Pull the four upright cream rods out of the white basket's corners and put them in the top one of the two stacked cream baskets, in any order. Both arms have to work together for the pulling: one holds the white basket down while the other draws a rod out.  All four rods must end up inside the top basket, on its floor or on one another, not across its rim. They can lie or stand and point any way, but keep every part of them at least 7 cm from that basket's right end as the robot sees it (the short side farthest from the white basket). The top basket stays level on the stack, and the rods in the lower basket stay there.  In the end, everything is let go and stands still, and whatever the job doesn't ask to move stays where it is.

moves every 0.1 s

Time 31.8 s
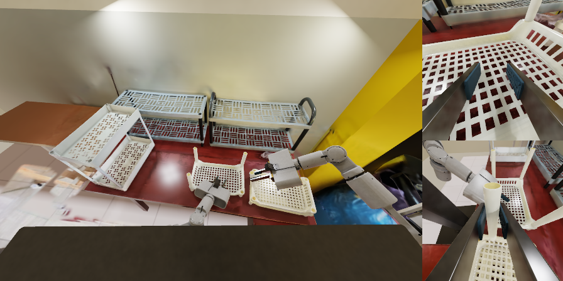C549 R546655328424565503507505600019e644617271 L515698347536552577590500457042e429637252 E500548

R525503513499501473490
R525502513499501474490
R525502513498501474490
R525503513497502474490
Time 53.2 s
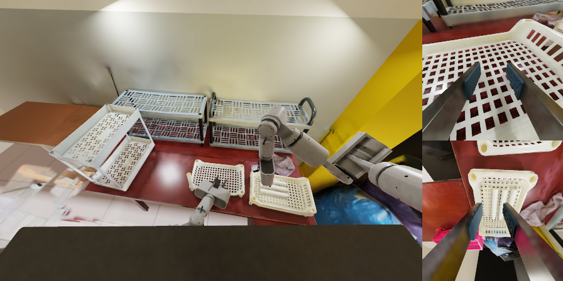C549 R559660326520598494517502598034e602602305 L515698347537552577590500457042e429637252 E500548

R441496506503498525505
R440499505503499525508
R439498505503499526506
R439498505503498526508
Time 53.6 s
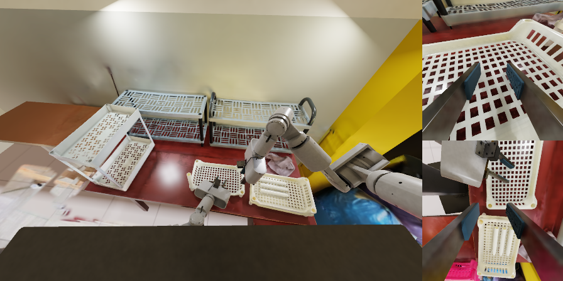C549 R532659329480598499513503599045e602608300 L515698347537552577590500457042e429637252 E500548

R440498504504498525506
R440499504504498525507
R439498505503499526506
R440498504502499526508
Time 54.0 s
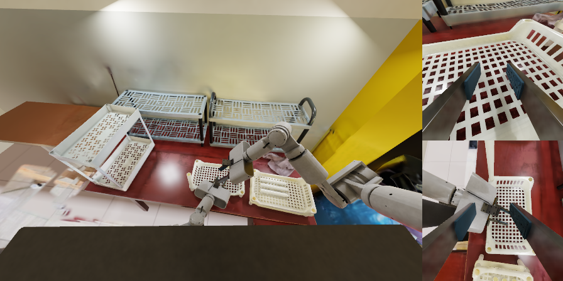C549 R506657331444583504509502600056e600619291 L515698347537552577590500457042e429637252 E500548

R440499504503498525506
R446506503503499524500
R452512502502499522500
R468512501500500515500
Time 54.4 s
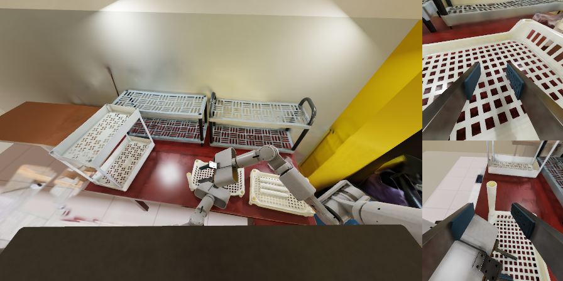C549 R484660333420559505506500600060e594628281 L515698347537552577590500457042e429637252 E500548

R481508500500500509500
R491505499500500504500
R498501500
hold
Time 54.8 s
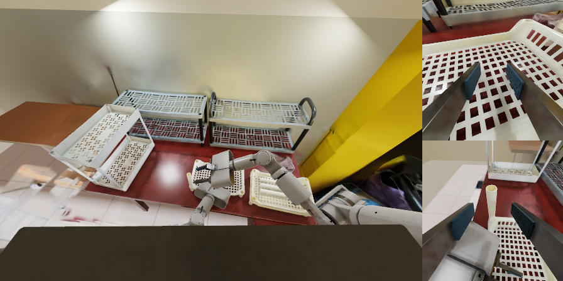C549 R480661333416555505506500600060e591629278 L515698347537552577590500457042e429637252 E500548

hold
R494505500500500500496
R488509500
R482511500500500500487
R479513500500500500488
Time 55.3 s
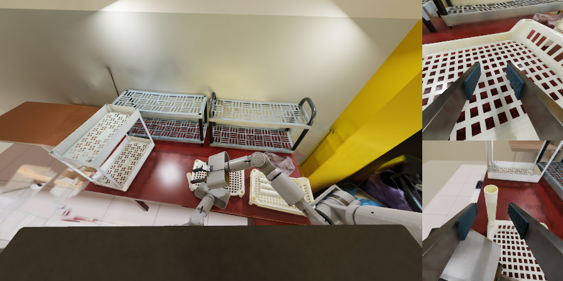C549 R475665333416554505506500600048e587629278 L515698347537552577590500457042e429637252 E500548

R481511500500500500488
R485509501500500500492
R492505500500500500460
R498501500499500500460
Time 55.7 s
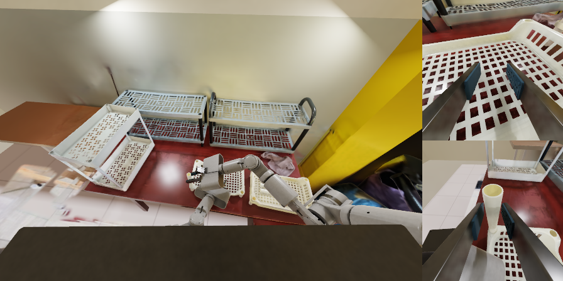C549 R470669333416555505506500600023e582628278 L515698347537552577590500457042e429637252 E500548

R500500500500500500472
R500500500500500500482
R500501500500500500482
R500500500500500500482
R500496500
R500493500
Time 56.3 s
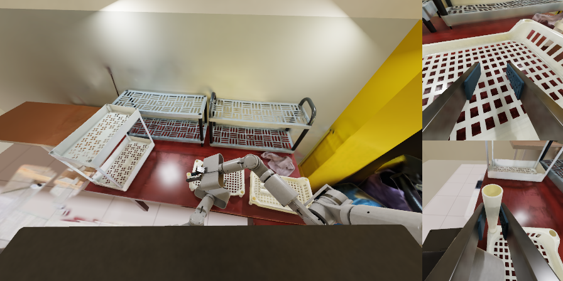C549 R470668333417555505506500600019e582628278 L515698347537552577590500457042e429637252 E500548

R500489500
R500486500
R500479500
R500471501
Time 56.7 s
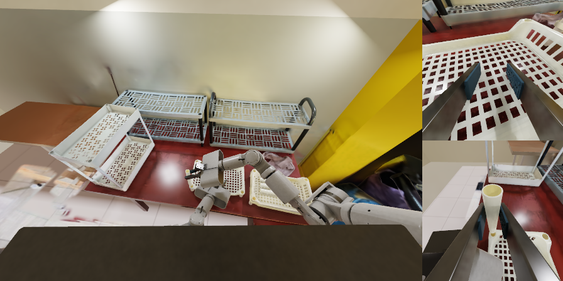C549 R469659333416554505506501600019e583627280 L515698347537552577590500457042e429637252 E500548

R500476501
R501485501
R501493500
R500499500
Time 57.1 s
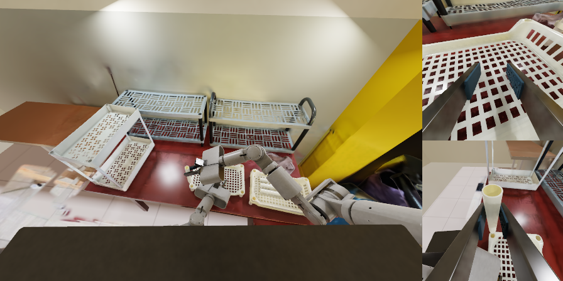C549 R469653333416554505506500600019e583625282 L515698347537552577590500457042e429637252 E500548

hold
hold
R505498504500500498490
R509495508500500497490
R518488518499501493490
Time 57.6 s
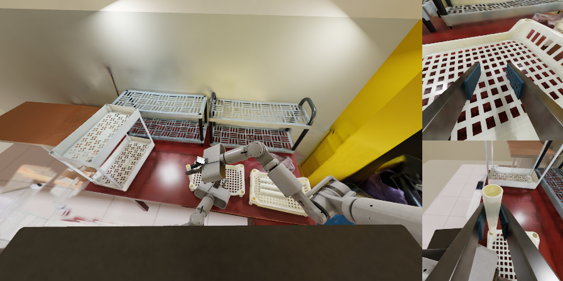C549 R472652335419558504506501600019e584623285 L515698347537552577590500457042e429637252 E500548

R527483526498501488490
R540482524499501483490
R550485519498501480490
R554495504498501478490
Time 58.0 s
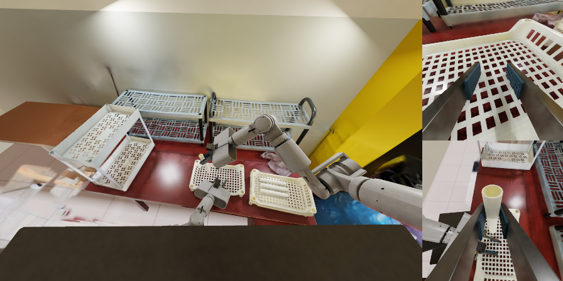C549 R491645344437578503509503600019e588610299 L515698347537552577590500457042e429637252 E500548

R556503490498502477490
R556508484497501478490
R555509483497501478490
R555510482497501478490
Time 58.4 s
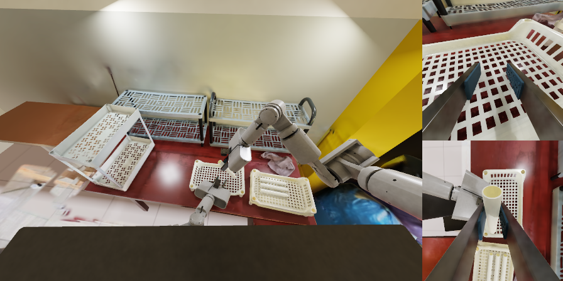C549 R515649336467594500512504599019e593603304 L515698347537552577590500457042e429637252 E500548

R555509482497501478490
R555509482497501478490
R554508482498501479490e503497502
R554508481498502479490e504499501
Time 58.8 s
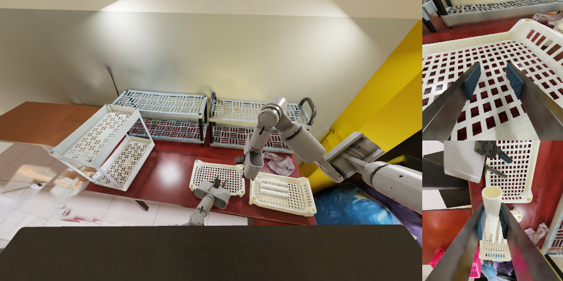C549 R540653328500600497515503599019e596600306 L515698347537552577590500457042e429637252 E500548

R554509481497502478490
R554513481497501478490
R553516482497501478490
R546527485497501479490
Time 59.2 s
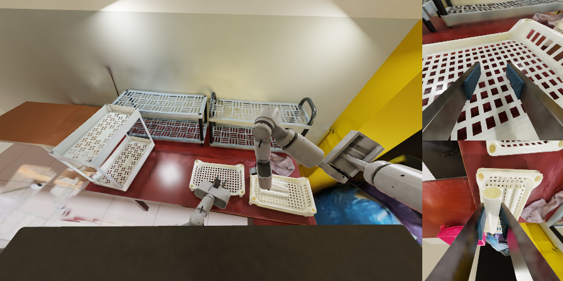C549 R563660321533594492519502598019e597601305 L515698347537552577590500457042e429637252 E500548

R539538486497502481490e500507495
R525547490498501485490e493510493
R513553495498500488490
R505547497499501492490
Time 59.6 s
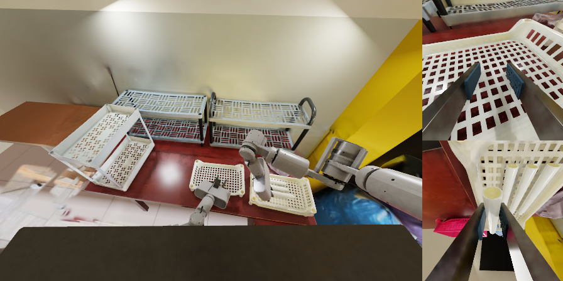C549 R574680317553584488521501598019e594606302 L515698347537552577590500457042e429637252 E500548

R501539498499500495490
R500526499
R499516500
R499512500
